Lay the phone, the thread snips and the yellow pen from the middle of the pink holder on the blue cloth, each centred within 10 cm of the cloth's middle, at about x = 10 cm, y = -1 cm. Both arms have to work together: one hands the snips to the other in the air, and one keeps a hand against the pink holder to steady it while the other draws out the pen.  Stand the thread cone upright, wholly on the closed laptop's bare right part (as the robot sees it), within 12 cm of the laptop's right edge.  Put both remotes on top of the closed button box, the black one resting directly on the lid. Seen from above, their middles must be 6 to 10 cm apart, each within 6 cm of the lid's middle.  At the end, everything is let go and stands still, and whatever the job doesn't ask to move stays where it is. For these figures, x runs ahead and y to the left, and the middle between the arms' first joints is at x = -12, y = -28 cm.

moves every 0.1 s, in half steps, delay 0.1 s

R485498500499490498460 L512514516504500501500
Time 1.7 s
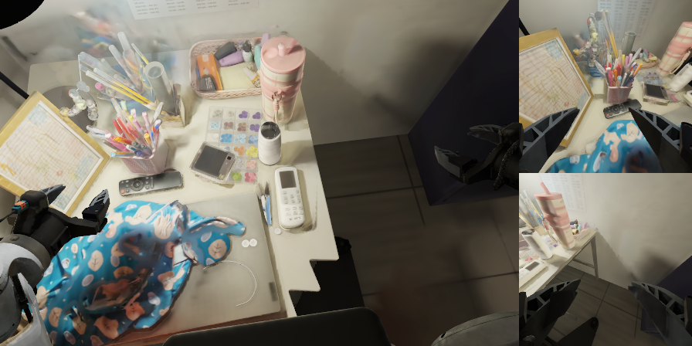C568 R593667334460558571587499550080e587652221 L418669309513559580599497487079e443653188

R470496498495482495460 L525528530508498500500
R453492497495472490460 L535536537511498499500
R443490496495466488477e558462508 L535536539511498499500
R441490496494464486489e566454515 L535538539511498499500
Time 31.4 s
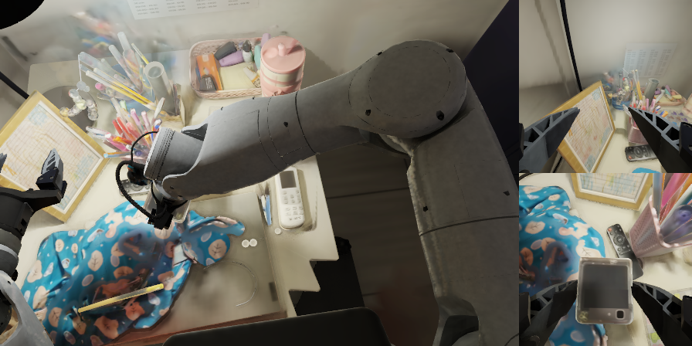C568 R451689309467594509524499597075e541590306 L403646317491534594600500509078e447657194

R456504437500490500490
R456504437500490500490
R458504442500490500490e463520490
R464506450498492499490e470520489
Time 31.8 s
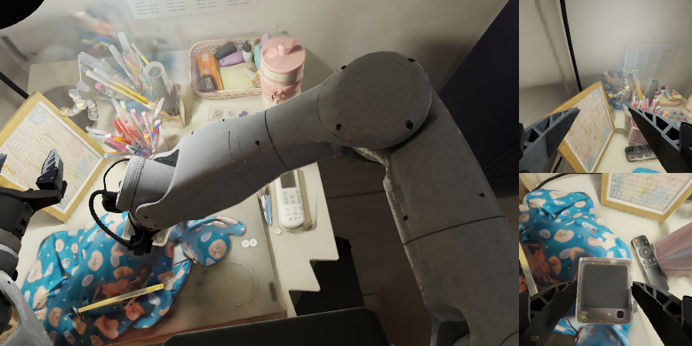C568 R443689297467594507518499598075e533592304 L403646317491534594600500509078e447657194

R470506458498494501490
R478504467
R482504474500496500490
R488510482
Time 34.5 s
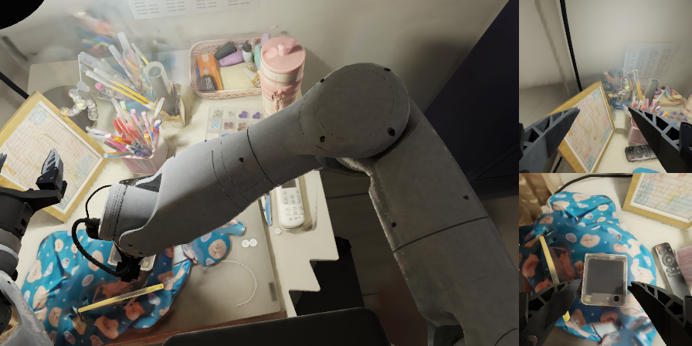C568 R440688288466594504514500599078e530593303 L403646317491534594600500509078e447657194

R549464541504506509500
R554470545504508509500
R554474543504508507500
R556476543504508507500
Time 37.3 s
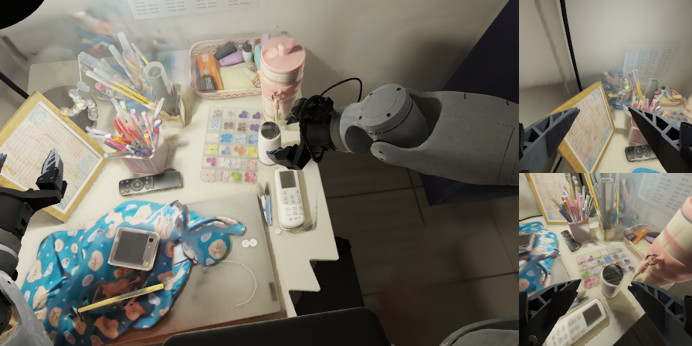C568 R509672338437572531544500590078e609591280 L403646317491534594600500509078e447657194

R507510512502504501500
R503508511
R504508509
R504508509
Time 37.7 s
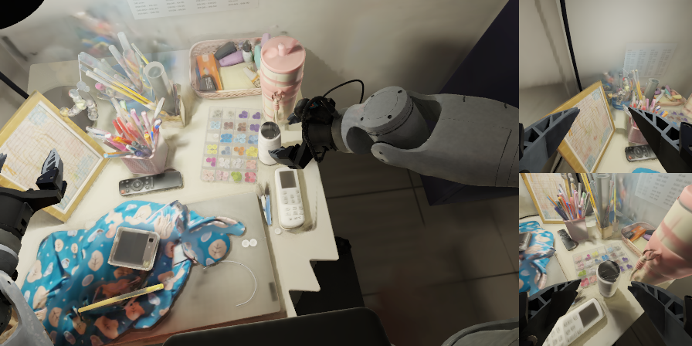C568 R510674340437571532546500589078e609592280 L403646317491534594600500509078e447657194

R504508509
R502508507
R503504505
hold
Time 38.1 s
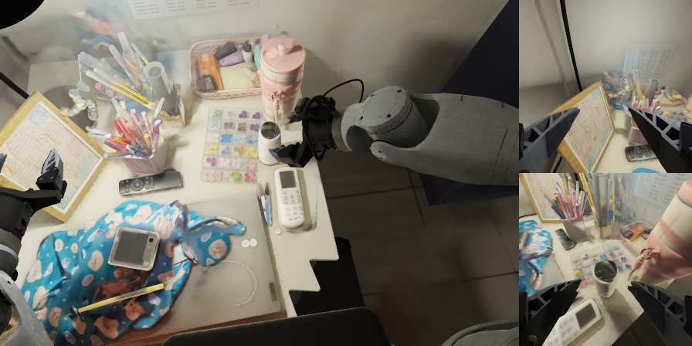C568 R510675341437571532546500589078e608593281 L403646317491534594600500509078e447657194

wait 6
R488512507
R476522512
R473526509
R476524510
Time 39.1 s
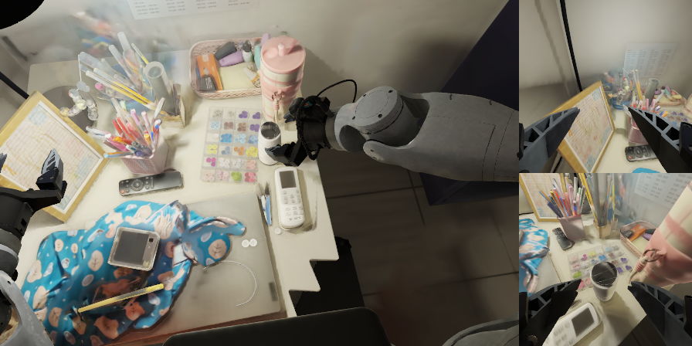C568 R508678343438571533546499589078e606594283 L403646317491534594600500509078e447657194

R478522510
R478522510
R486514506
R495504503
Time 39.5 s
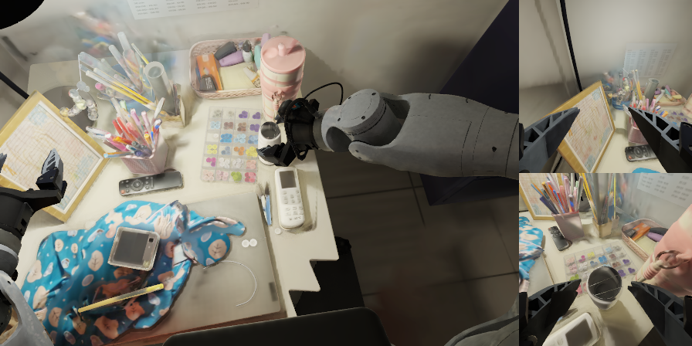C568 R504683345438571532545499589078e602596287 L403646317491534594600500509078e447657194

R499498502499502502460
R498498501499502502460
R500498500499502502460
R500498500499500502460
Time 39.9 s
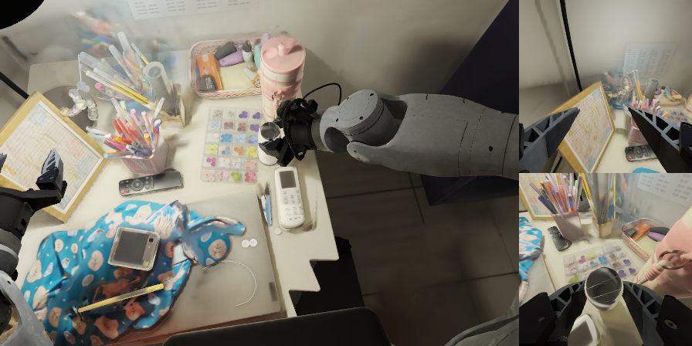C568 R503683345438571533546500589046e601596288 L403646317491534594600500509078e447657194

R500498500500500500460
R499498502500500500460
R499498502500500500460
R499474498
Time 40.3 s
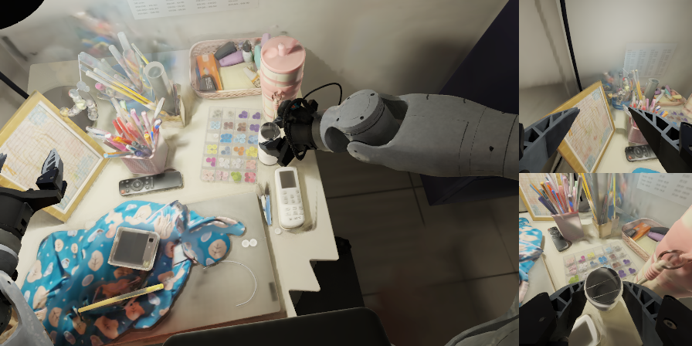C568 R503683345437571532546500589046e601596288 L403646317491534594600500509078e447657194

R497446495
R494432498
R496434501e518492482
R498462499e512502487
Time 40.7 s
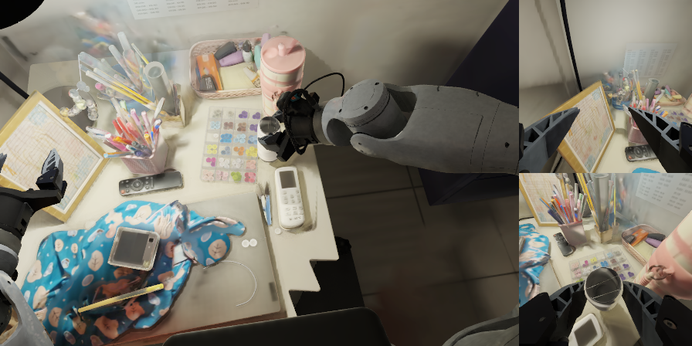C568 R503674344438571532546500589046e603594286 L403646317491534594600500509078e447657194

R498486499
R501502496
hold
hold
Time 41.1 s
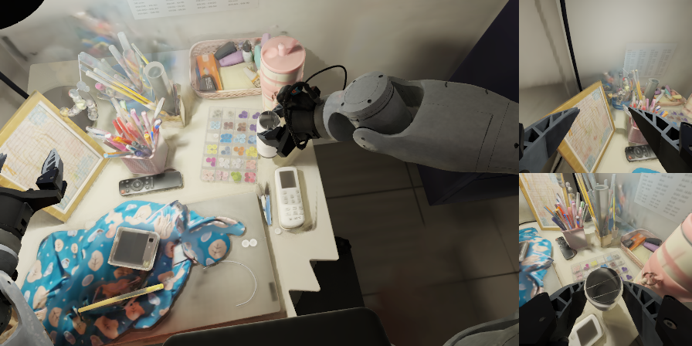C568 R503670344437571532546500589046e605594284 L403646317491534594600500509078e447657194

hold
R493492473500492500490
R485484444500482500490
R488486455500486500490
R490488455500488500490
R485486442500482500490
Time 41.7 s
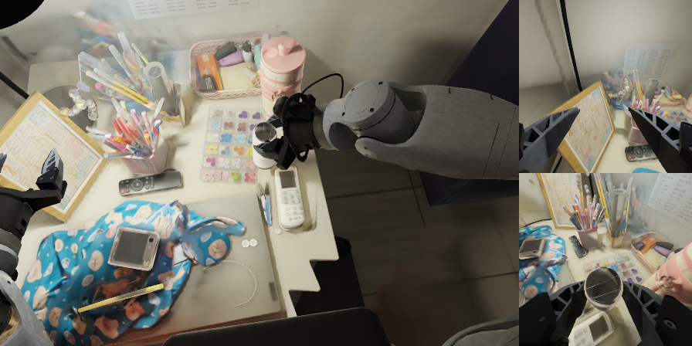C568 R500668335435571527538500593046e607593283 L403646317491534594600500509078e447657194

R481484430500478500490
R489490457500488500490e509508490
R488492455500488500490e509510490
R484492439499482502490
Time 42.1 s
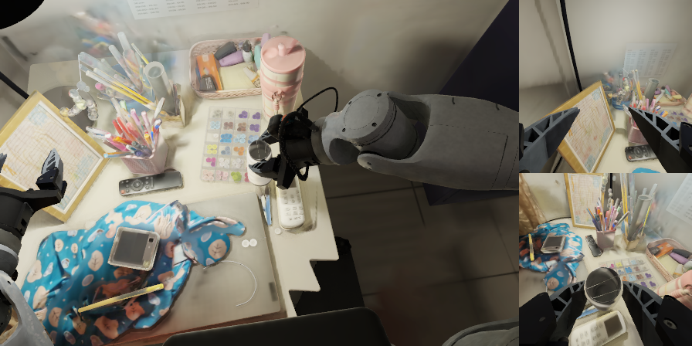C568 R498665324432571519527499596046e608593281 L403646317491534594600500509078e447657194

R480490426498478501490
R488494453500486500490
R488494453500486500490
R486494440500482500490
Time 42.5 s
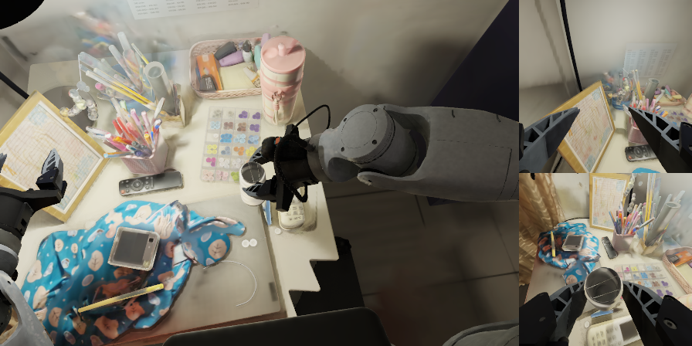C568 R494664313430571510514500599046e609593279 L403646317491534594600500509078e447657194

R481492428500478500490
R488494453500486500490
R487496452500486500490e500512500
R484496439500480500490e497516503
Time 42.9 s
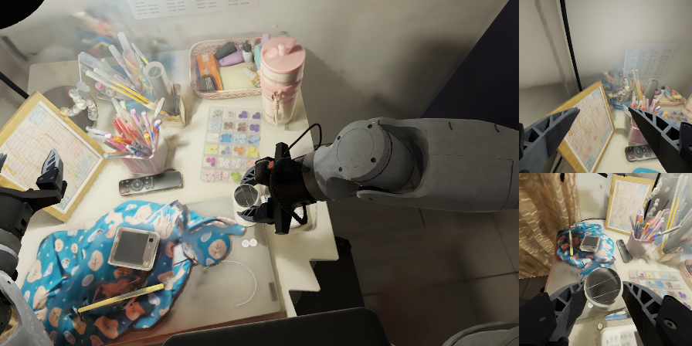C568 R492662301429571502502499600046e609593279 L403646317491534594600500509078e447657194

R478496423498478499490
R487498451498486499490
R487508452500486500490
R484520441500482500490
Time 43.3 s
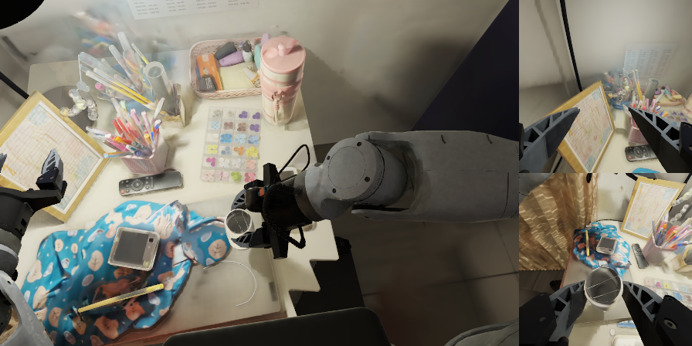C568 R489662290430571494490499600046e608595281 L403646317491534594600500509078e447657194

R480526424498478501490
R487518451498486501490
R491524458496488499490
R489530459498488499490
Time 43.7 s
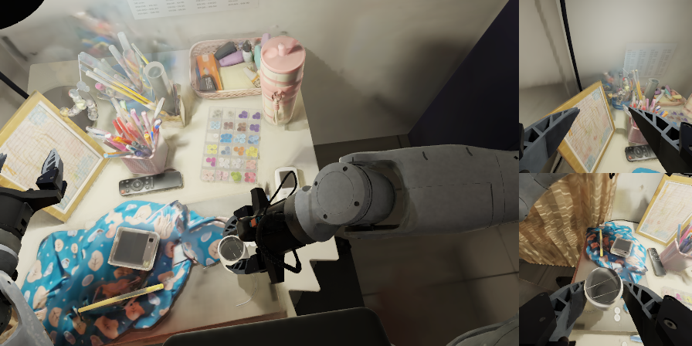C568 R486666280431571486479499598046e605597284 L403646317491534594600500509078e447657194

R489532457498488499490e485530510
R492526464498490499490e488528507
R493520473498494499490
R496520484
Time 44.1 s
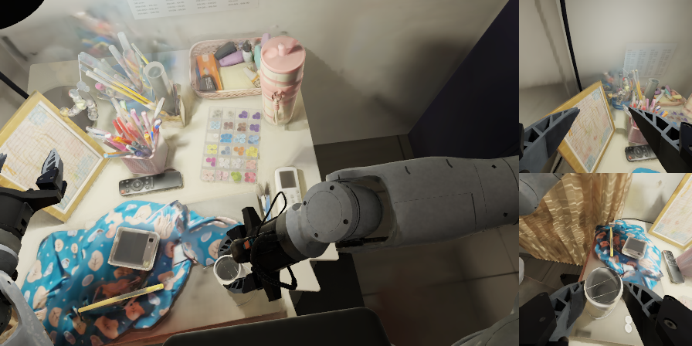C568 R484671273432571480472499596046e603601286 L403646317491534594600500509078e447657194

R498520491
R500518494
R499516496
R499514496
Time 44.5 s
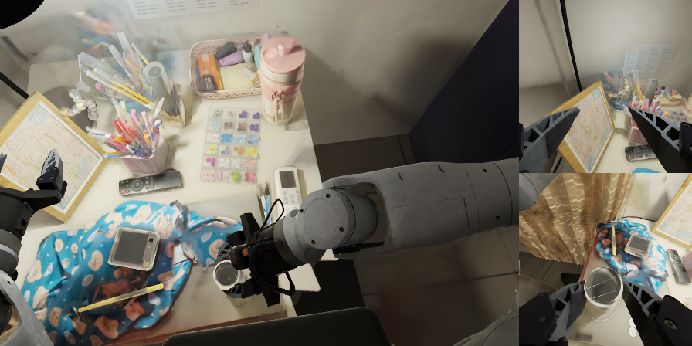C568 R484674271433571480471499596046e601603286 L403646317491534594600500509078e447657194

R499512496498498499490
R499512496
R499512498
R499510496
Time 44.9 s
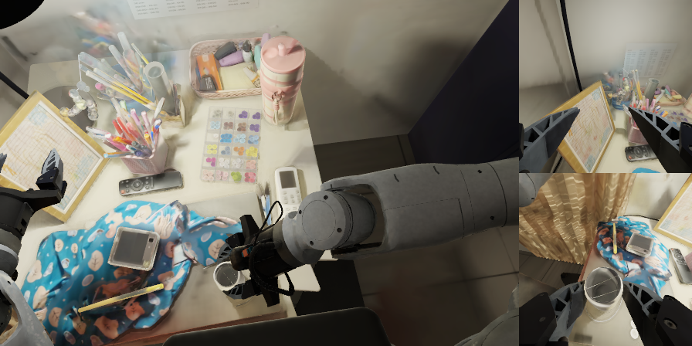C568 R484676271433571479470500595046e601603287 L403646317491534594600500509078e447657194

R501506496499498502534
R501502498499498502534
R501502498500500500528
R500502500500502500510
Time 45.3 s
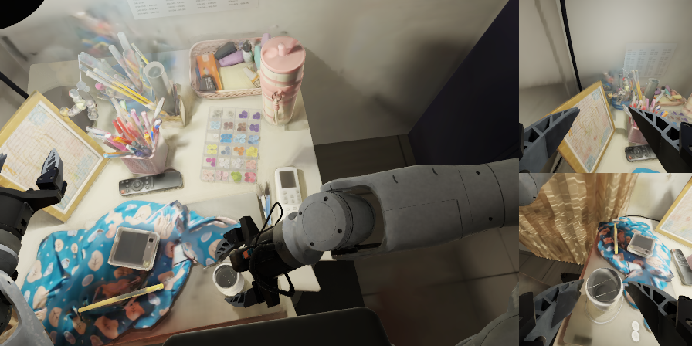C568 R483677271432570479469499595073e601604287 L403646317491534594600500509078e447657194

hold
R503502497
hold
hold
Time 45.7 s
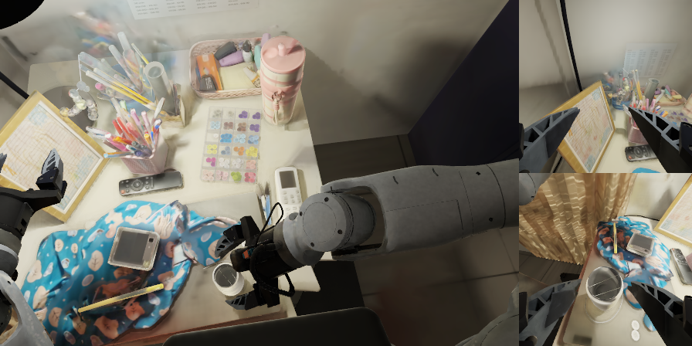C568 R484677271432571479470499595078e601604286 L403646317491534594600500509078e447657194

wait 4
R515484506
R530468511
R538458519
R539456524
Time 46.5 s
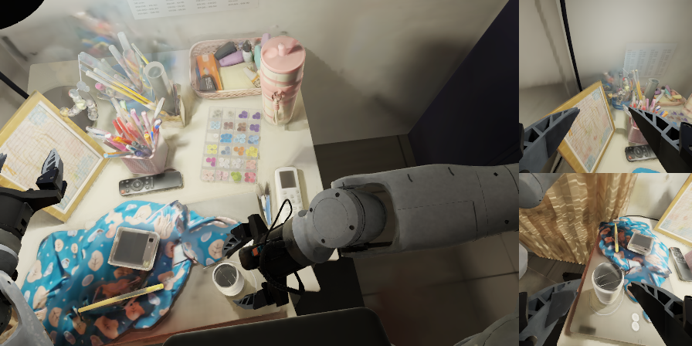C568 R488674271433571478470501595078e605601283 L403646317491534594600500509078e447657194

R539474545501508498486
R538492563501516496486
R530498554501516496491
R521506543497522495500
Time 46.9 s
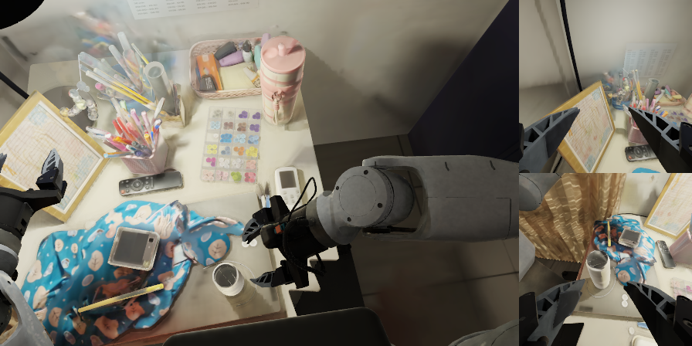C568 R496670279433572482476502597065e612597276 L403646317491534594600500509078e447657194

R519516541496532493500
R521522535496536491500e513516477
R519522526494536492500e510518478
R514522523494536492500
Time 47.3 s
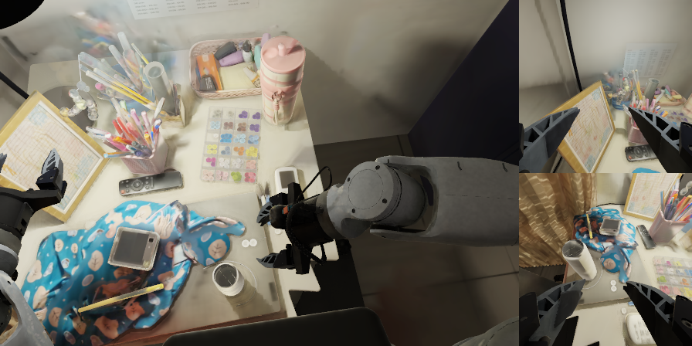C568 R500673287434575496499505600065e614598272 L403646317491534594600500509078e447657194

R516524523494534492500
R515520521494532492500
R518522524495534490500
R514520523494534492500
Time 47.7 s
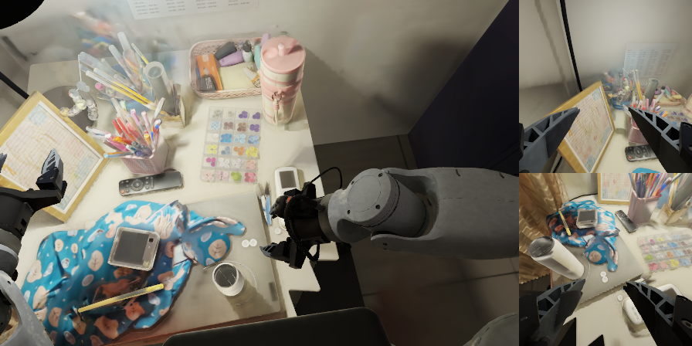C568 R504678293440579510526508596064e615600270 L403646317491534594600500509078e447657194

R512522522494534492500
R512522522494534492500
R512520522494534492500
R512520524494534492500e490528507
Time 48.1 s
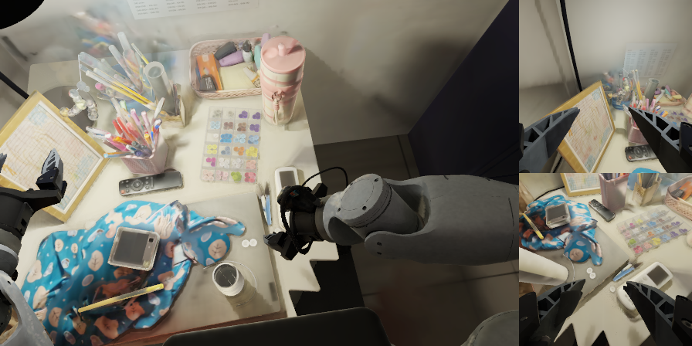C568 R508683298449584521551510585064e613603272 L403646317491534594600500509078e447657194

R512520524494534492500e487530509
R510520522493534494500
R509518521495534495500
R510516522496534493500
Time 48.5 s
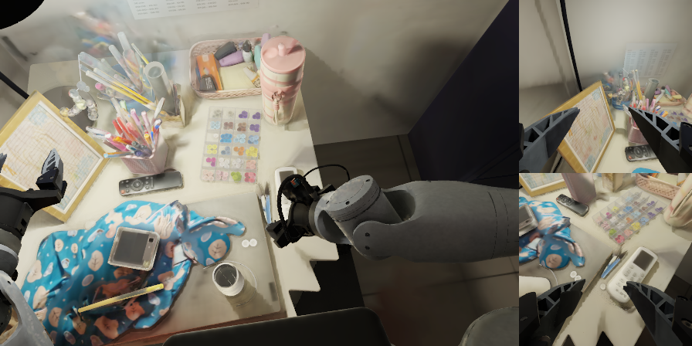C568 R511687303461587529572510568064e610608274 L403646317491534594600500509078e447657194

R509514521494534492500
R506512523494534492500
R507510521496534493500
R507510521496534493500
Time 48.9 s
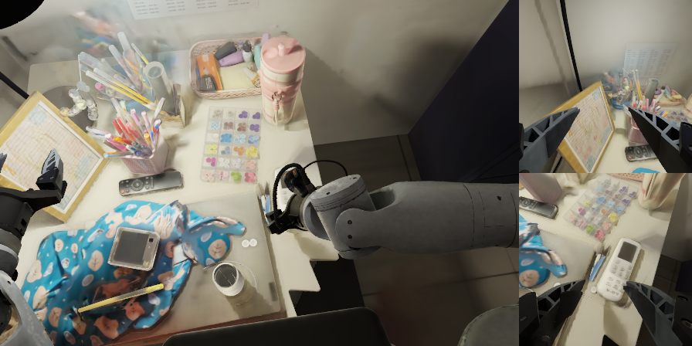C568 R514690307475591534588507547064e606612279 L403646317491534594600500509078e447657194

R505510518494534492500
R505510520496534493500e468530518
R503508520495532495500e471524515
R501506511497520497500
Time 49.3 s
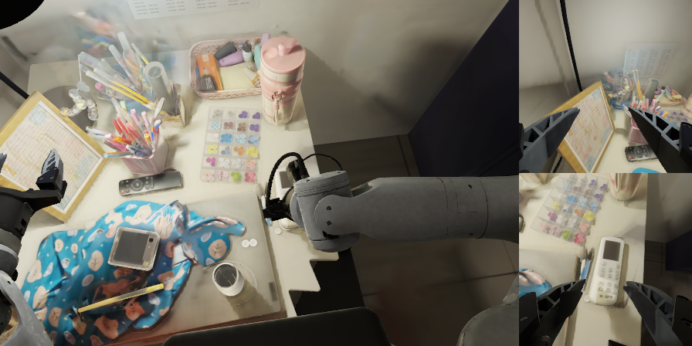C568 R517692310490593535597502522064e600617282 L403646317491534594600500509078e447657194

R499506510501508498500
R498508508500506500500
R498510508
R498508508500504500500e490490514
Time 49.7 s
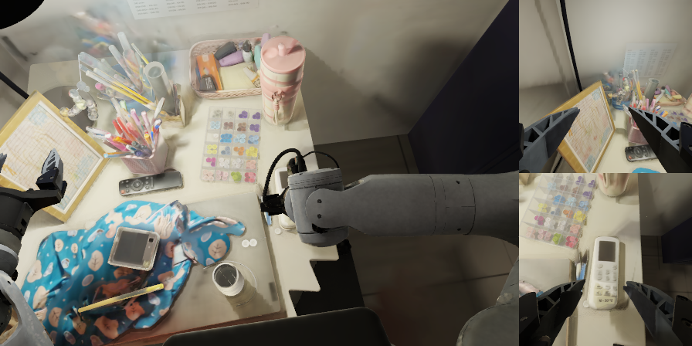C568 R517694312494594534599501515064e597618284 L403646317491534594600500509078e447657194

R498508506501504498500e489486518
R499506510501504498500
R500506508
R498502506
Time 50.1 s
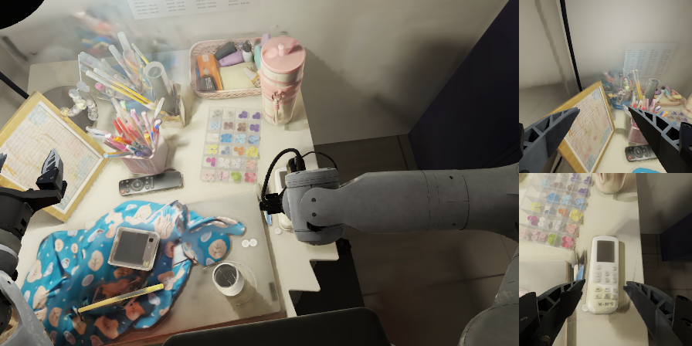C568 R517696313496594534599500512064e596617286 L403646317491534594600500509078e447657194

hold
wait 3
R494512507500504500500
R490524514500506500500
R493530510
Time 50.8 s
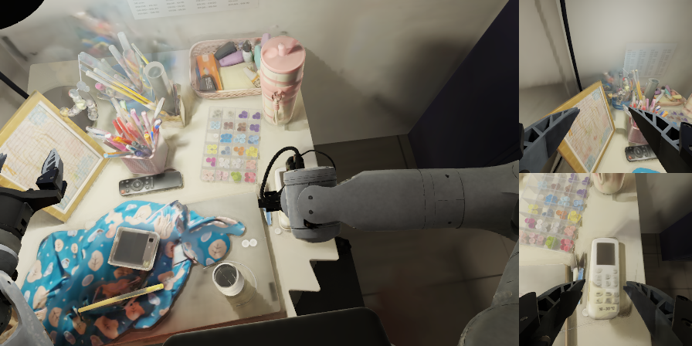C568 R516698314496594534600500510064e595618286 L403646317491534594600500509078e447657194

R498530508
R500530508
R500528508e489498509
R501518502e493496509
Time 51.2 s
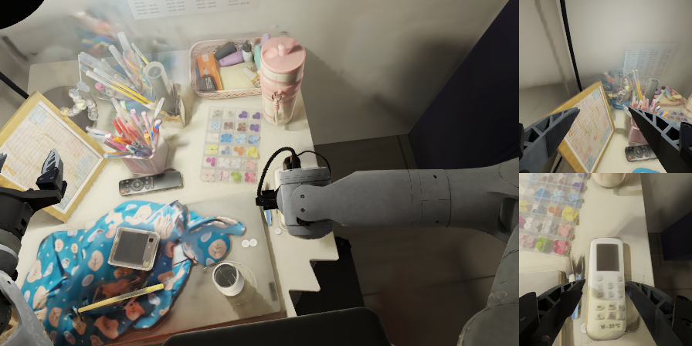C568 R515703316496594534600501509064e593620287 L403646317491534594600500509078e447657194

R501504502
R499500502500500500460
R499500502500500500460
R499498502500500500460
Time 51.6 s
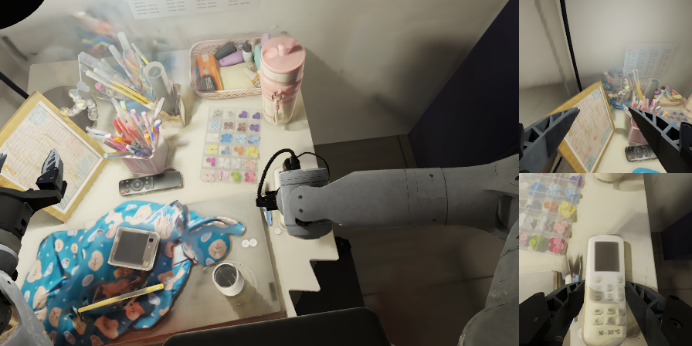C568 R516705316497594534600500509052e592619288 L403646317491534594600500509078e447657194

R499498502500500500460
R499500502500500500460
R498474499
R494448498
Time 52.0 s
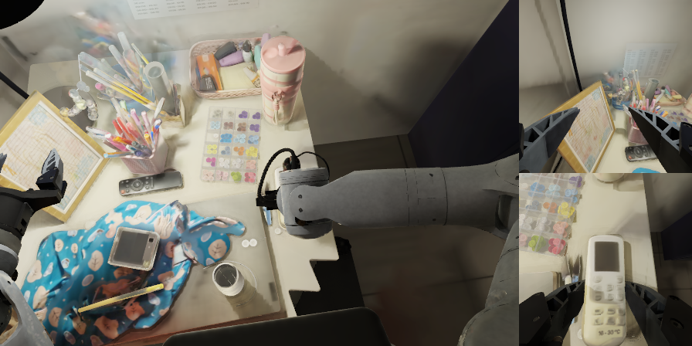C568 R516704316497594534600500509052e592619288 L403646317491534594600500509078e447657194

R491436504
R495440505
R496464505
R498486506
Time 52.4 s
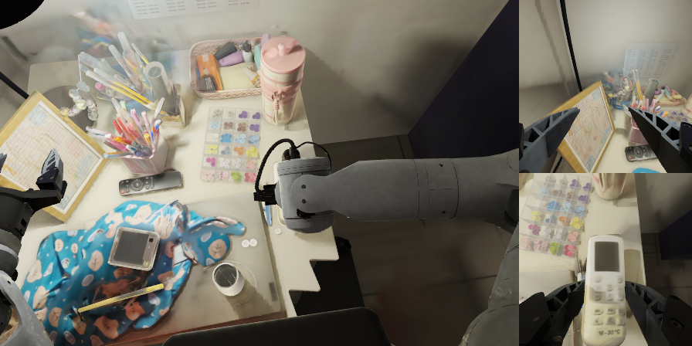C568 R515694316497594534600500509052e593616289 L403646317491534594600500509078e447657194

hold
hold
R479498517500496500490
R455498533500492500490
R439498545502490501490
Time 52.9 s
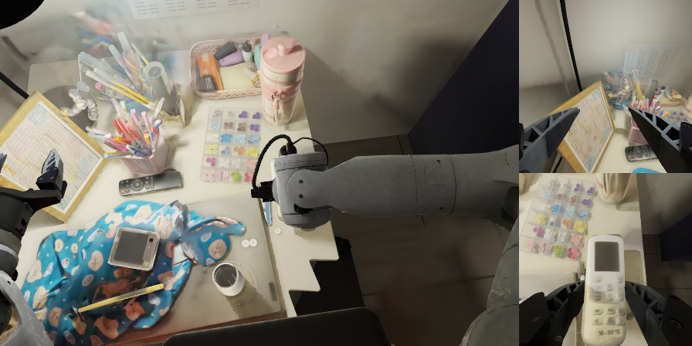C568 R512693318497594533599500511052e591615291 L403646317491534594600500509078e447657194

R439500547502490501490
R442500544502490501490e447488533
R442498544500490500490e446484530
R443498546501488498490
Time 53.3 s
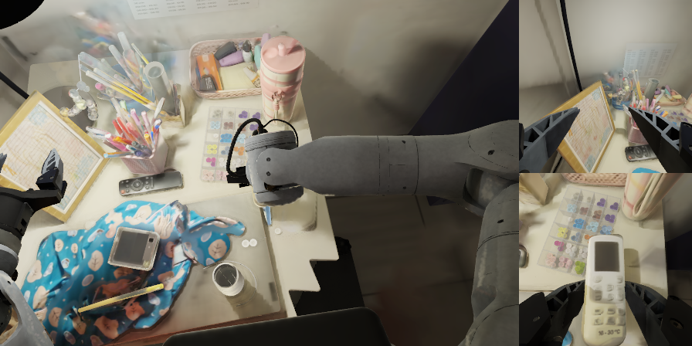C568 R500694327494594533598500518052e580615296 L403646317491534594600500509078e447657194

R443500546502490501490
R442500544502490501490
R441498546500490500490
R441498546500490500490
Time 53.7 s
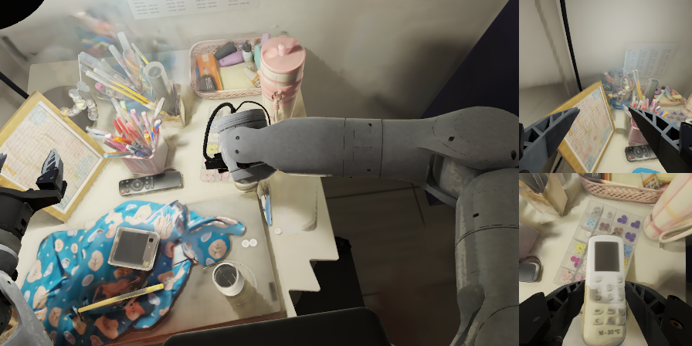C568 R488694335491594533596500527052e569615301 L403646317491534594600500509078e447657194

R447500541502492501490
R455502533502494501490
R465502527500494500490
R472500525
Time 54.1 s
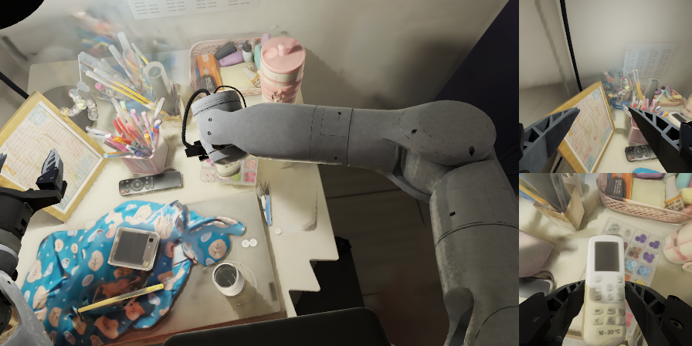C568 R478695343489594532595500532052e559614302 L403646317491534594600500509078e447657194

R477500521502496501490
R485506510
R495514505
R500516500
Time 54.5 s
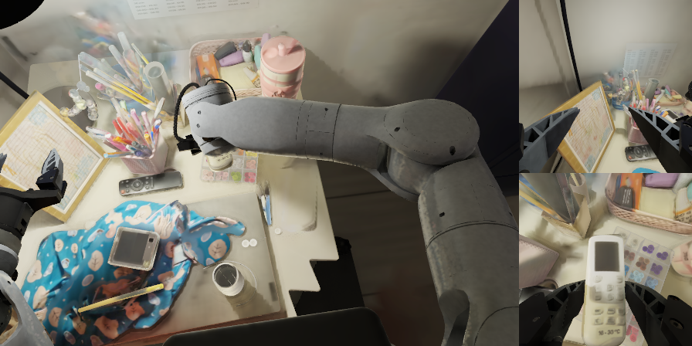C568 R474695346488594532594500535052e554614303 L403646317491534594600500509078e447657194

R501516498
R498514499
R498512499
R498512499
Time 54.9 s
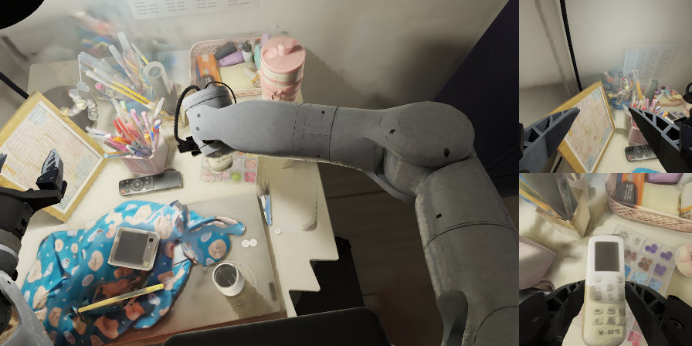C568 R474698346488594532594500535052e553615302 L403646317491534594600500509078e447657194

R498512499
R501510498
R501506498500500500515
R501504498500500500515
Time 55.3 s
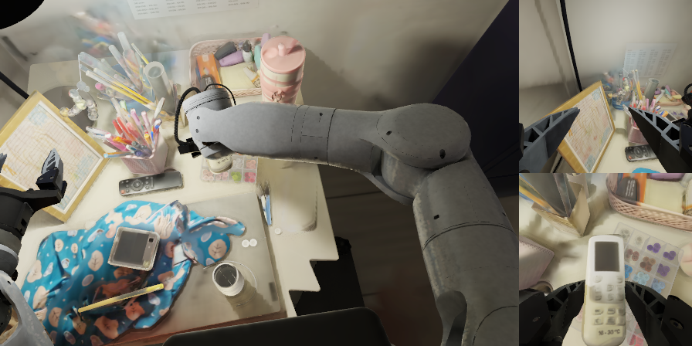C568 R474699346488594532594500535052e553616302 L403646317491534594600500509078e447657194

R500502500500500500512
hold
hold
hold
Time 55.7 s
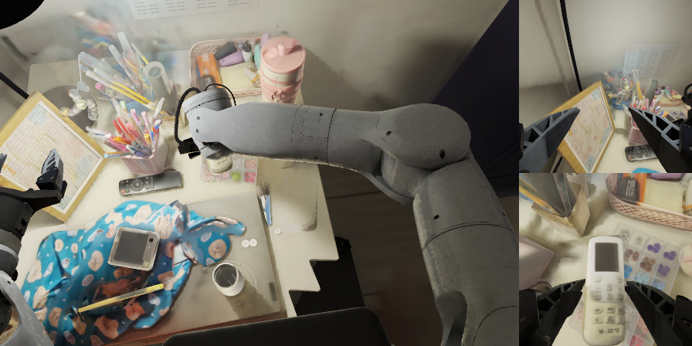C568 R474699346488594532594500535065e553615302 L403646317491534594600500509078e447657194

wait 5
R502478492
R506456485
R513448475501504504463
R524454467500506506463
R536476454500508508476
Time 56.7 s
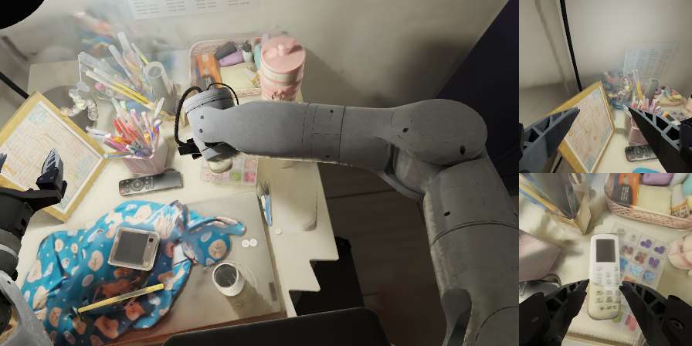C568 R476693342488594532594501533044e558614302 L403646317491534594600500509078e447657194

R542490449499512510494
R548502443499512510500
R531500463498506506500
R532498461498504506500
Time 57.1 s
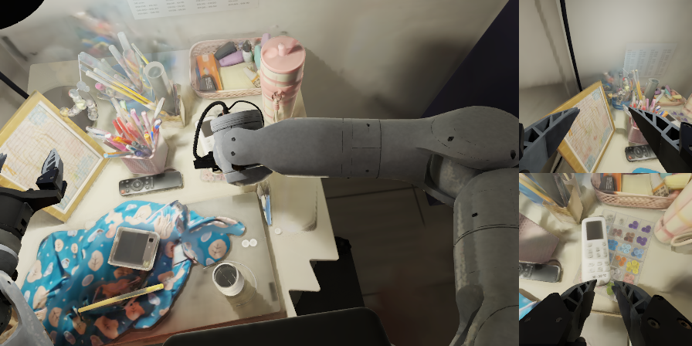C568 R484691332484593534596507526029e571615300 L403646317491534594600500509078e447657194

R538492453500508508500
R549494443498510508500
R532496461499506504500
R532498461499504504500
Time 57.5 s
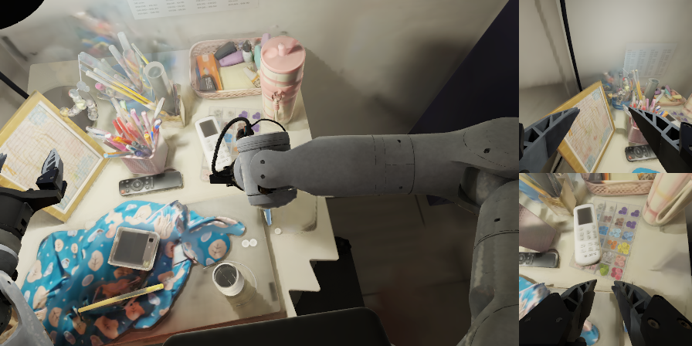C568 R491689323481592534597512520029e581615296 L403646317491534594600500509078e447657194

R541496451500508506500
R550500442498510506500
R532500459
R528510467
